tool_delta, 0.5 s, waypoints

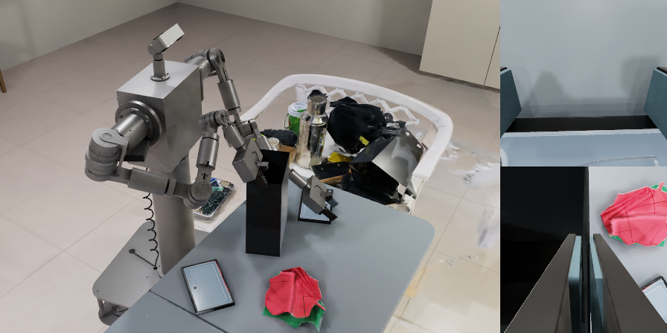R 44 1079 1468, 47 87 -12, -19 -4 -98, 4. L 343 1379 1696, 74 65 -15, -19 -1 -98, 80. Camera 1406, 0 56 83, 100 0 0

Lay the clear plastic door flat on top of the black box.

R500500500500500500496 L440490429472466533501
